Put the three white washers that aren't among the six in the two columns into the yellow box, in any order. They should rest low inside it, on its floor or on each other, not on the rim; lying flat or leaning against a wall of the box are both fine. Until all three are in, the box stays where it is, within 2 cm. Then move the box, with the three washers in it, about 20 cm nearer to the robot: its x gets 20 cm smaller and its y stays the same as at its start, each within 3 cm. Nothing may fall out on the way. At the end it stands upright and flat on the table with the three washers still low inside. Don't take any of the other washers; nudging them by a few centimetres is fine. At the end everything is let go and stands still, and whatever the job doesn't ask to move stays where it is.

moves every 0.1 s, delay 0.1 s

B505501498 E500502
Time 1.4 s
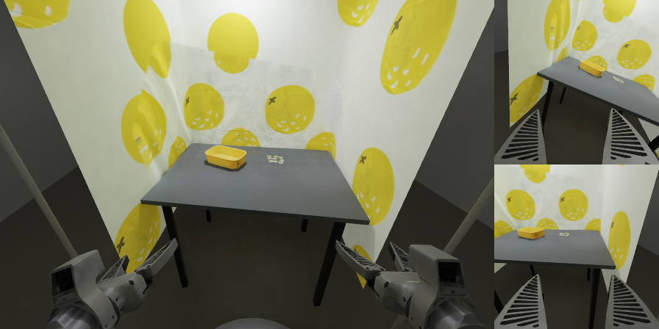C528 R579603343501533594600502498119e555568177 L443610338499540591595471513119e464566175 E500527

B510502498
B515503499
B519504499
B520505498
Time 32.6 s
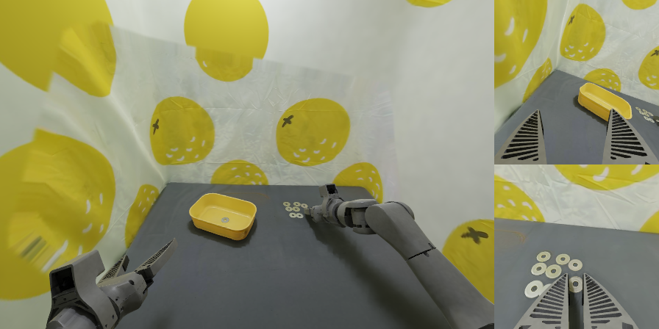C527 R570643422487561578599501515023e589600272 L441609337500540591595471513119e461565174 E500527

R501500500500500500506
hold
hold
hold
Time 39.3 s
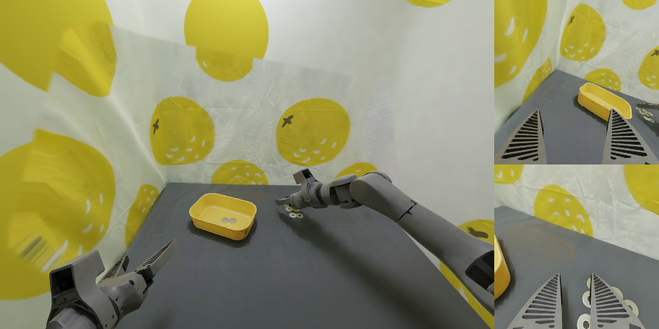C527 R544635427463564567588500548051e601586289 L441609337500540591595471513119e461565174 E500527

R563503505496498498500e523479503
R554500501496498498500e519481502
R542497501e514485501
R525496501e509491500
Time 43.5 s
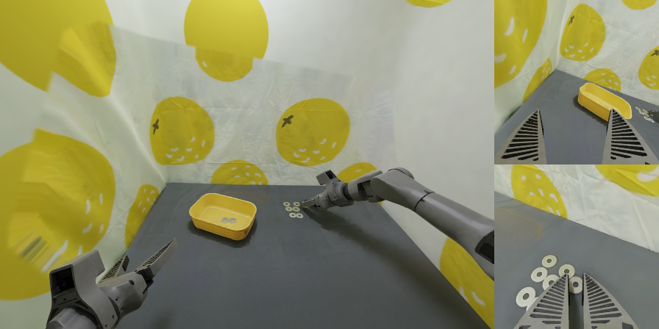C527 R565642432462569562586501551023e605578293 L441609337500540591595471513119e461565174 E500527

R471458494505500503500
R463459492505500503500
R458462492505500503500
R457475491503499502500
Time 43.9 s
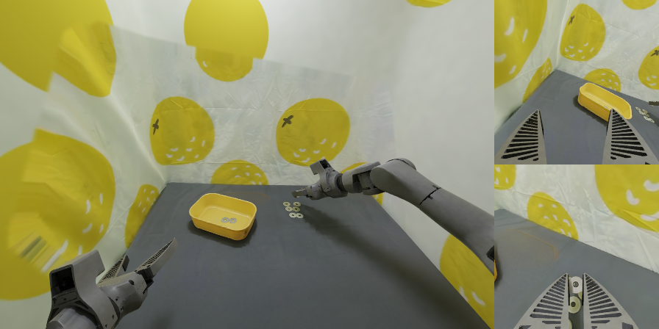C527 R553626430460563567586501551023e606580291 L441609337500540591595471513119e461565174 E500527

R460484492502499502500
R462486494
R475490496
R474493497502500501500
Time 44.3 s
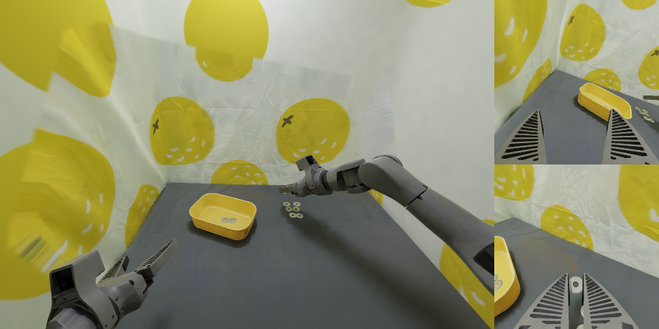C527 R538620427458561568586501552023e602583292 L441609337500540591595471513119e461565174 E500527

R470493497
R460496493501499502500
R472497495
R472499495
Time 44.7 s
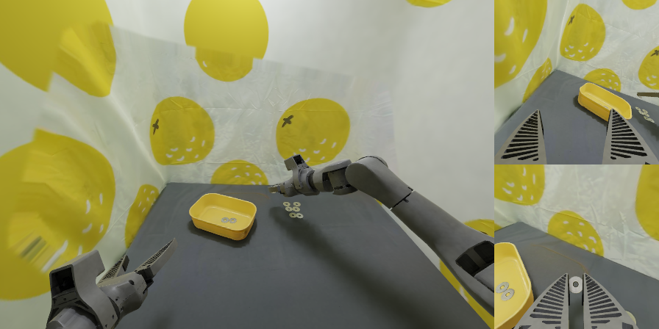C527 R527618426458559569586501552023e596585293 L441609337500540591595471513119e461565174 E500527

R468498495
R458497492501499501500
R471495496
R472496496
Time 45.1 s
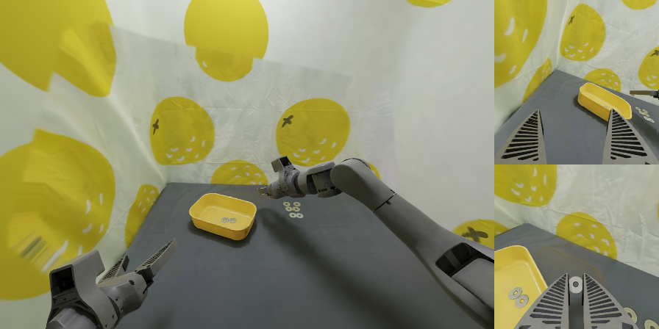C527 R516618424457558569585501552023e589588294 L441609337500540591595471513119e461565174 E500527

R469498495
R461497494501500501500
R473495497
R474496497
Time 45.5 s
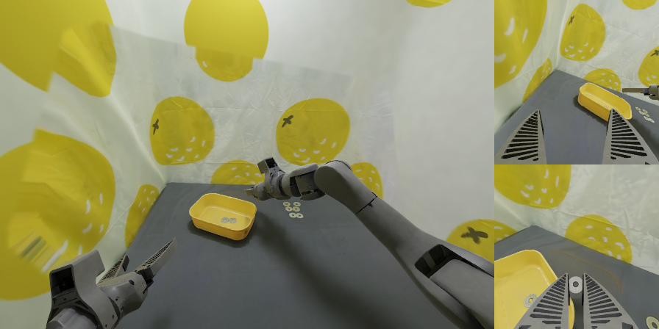C527 R505619422457558569585501552023e583590295 L441609337500540591595471513119e461565174 E500527

R470498497501500500500e485501503
R462497495e481501503
R475492500
R473494499
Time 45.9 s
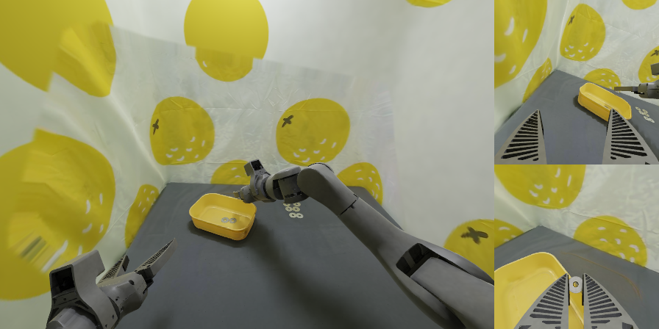C527 R492619420457558569585501552023e575591296 L441609337500540591595471513119e461565174 E500527

R468499498
R462499496
R467507499
R472516499499500500500
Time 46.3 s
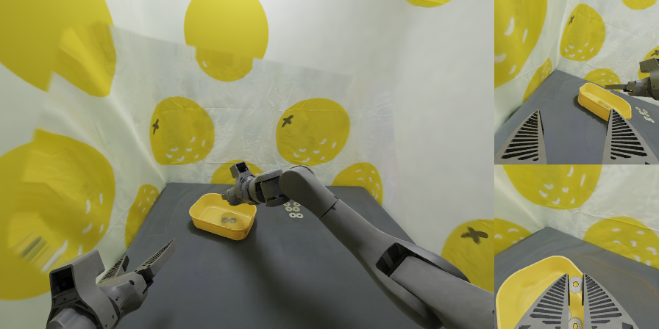C527 R480621417456558569585501553023e567591296 L441609337500540591595471513119e461565174 E500527

R480516500
R485519502498500498500
R488526503497500498500
R490518502
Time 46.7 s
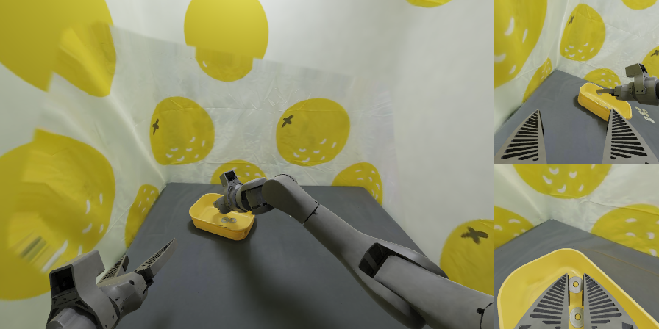C527 R473631417458562567585501552023e561591296 L441609337500540591595471513119e461565174 E500527

R490515502498500499500
R490519501497500499500
R491510501499499500523
R495498502500499501523
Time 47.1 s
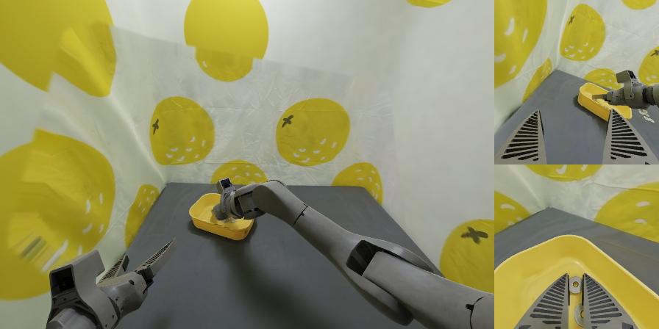C527 R471641417460565564586501552027e558590297 L441609337500540591595471513119e461565174 E500527

R504485503502498502514
R511476502502497503500
R522464501503496505500
R529457498503494506500
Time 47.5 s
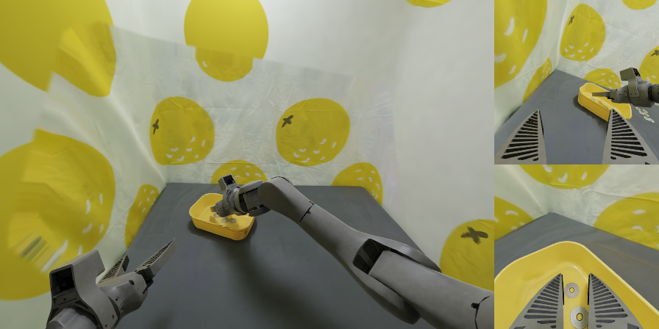C527 R473634417457563565584502554044e562590297 L441609337500540591595471513119e461565174 E500527

R529461499503495505500
R525469499502496504500
R512484498501497503500
R504494499
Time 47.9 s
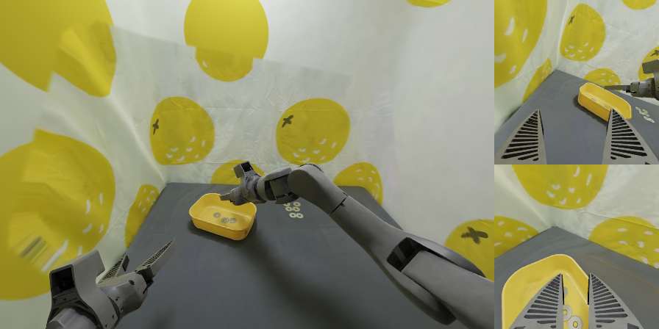C527 R483620417449557564580505559044e574589297 L441609337500540591595471513119e461565174 E500527

R498498499
R497497499
R497497499
R497497499
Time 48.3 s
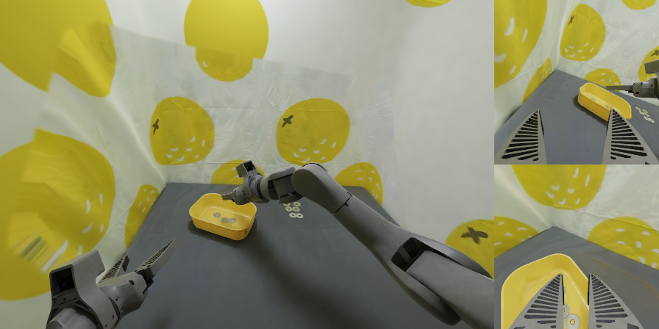C527 R483620417449557564580505560044e576589297 L441609337500540591595471513119e461565174 E500527

R498497500
R499498500
hold
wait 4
R510501499499498501500
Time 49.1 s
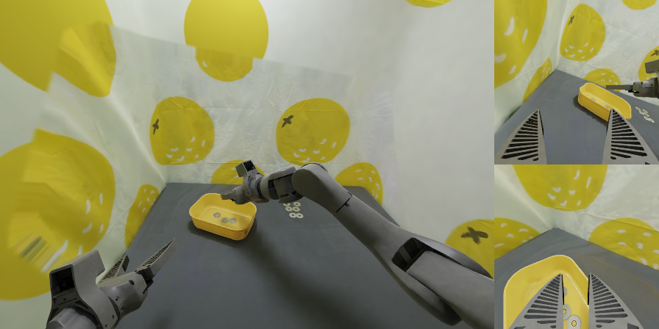C527 R483619417448557564580505560044e576589297 L441609337500540591595471513119e461565174 E500527

R520502499499496501500
R533503501499495501500
R538503501499495502500
R539501504499495501500
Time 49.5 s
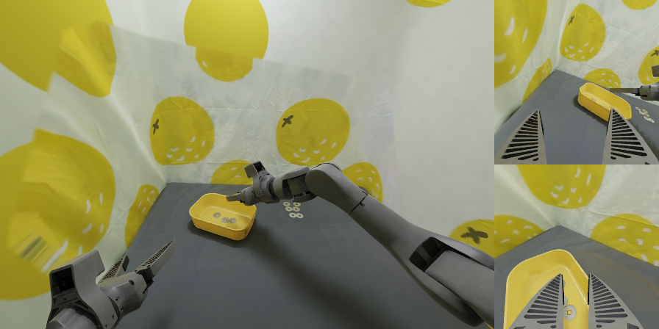C527 R490620415442557559575509565044e585588297 L441609337500540591595471513119e461565174 E500527

R539506504498494501500
R538509506498495500500
R534511505499496499500
R516514506499497498495
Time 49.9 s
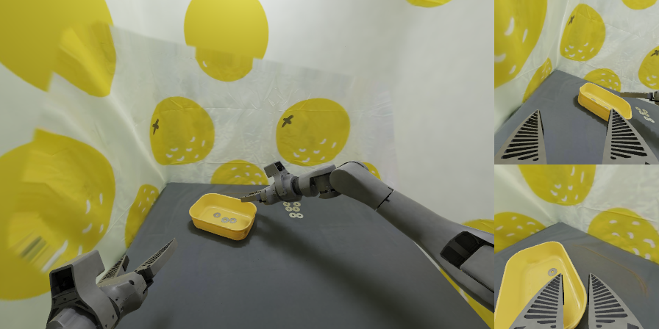C527 R502622415436556552569514571044e595584296 L441609337500540591595471513119e461565174 E500527

R504517507499499498495
R496514506500500498495
R495511505
R497507503
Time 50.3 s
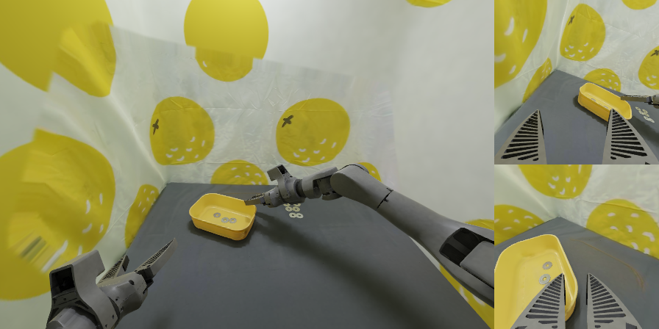C527 R504628417436558550568514572038e595583297 L441609337500540591595471513119e461565174 E500527

R499506503
R499507503500500499500
R498508503
R497507503500499498500
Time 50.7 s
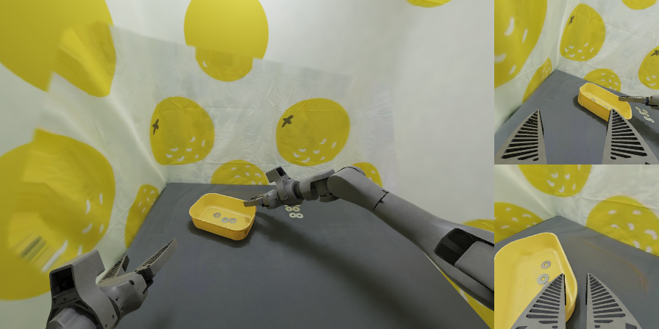C527 R503630417436558550568514572037e594583297 L441609337500540591595471513119e461565174 E500527

R497506502
R498505503
R498505502
R499504501500500499495
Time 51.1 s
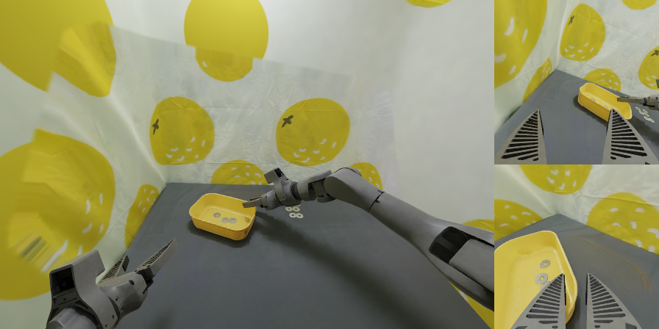C527 R502632418436559549568514572037e593583298 L441609337500540591595471513119e461565174 E500527

R500502501500500499495
R501502501500500499492
R501502501500500499492
R500502501500500499492
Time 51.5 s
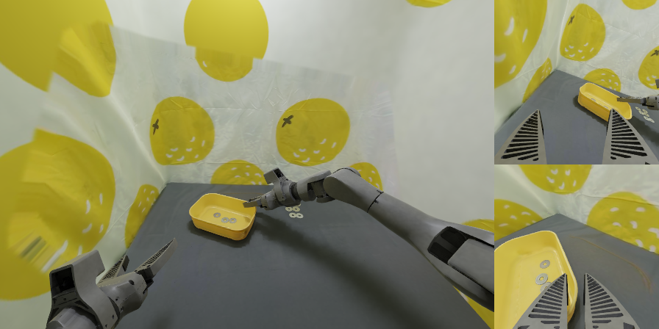C527 R502632418436559549568514572026e592583298 L441609337500540591595471513119e461565174 E500527

R500502500500500499492
R501502500500500499492
R501502500500500499493
R501501501500500499494
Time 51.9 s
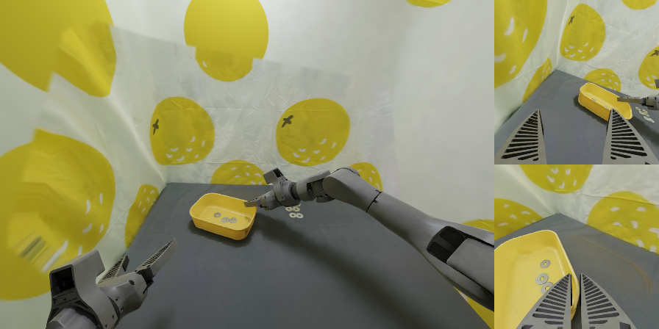C527 R502632418436559549568513572014e592583298 L441609337500540591595471513119e461565174 E500527

R501501500500500500495
R501501500500500500495
R501501500500500500495
hold
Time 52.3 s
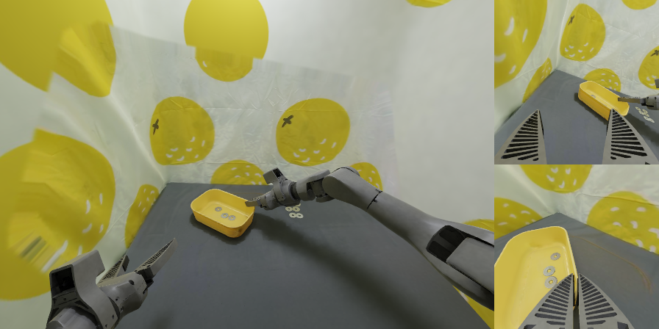C527 R502632418436559549568513572005e592583298 L441609337500540591595471513119e461565174 E500527

hold
R500500500500500500506
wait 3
R502497489
R505493478
R508495470
R510500465
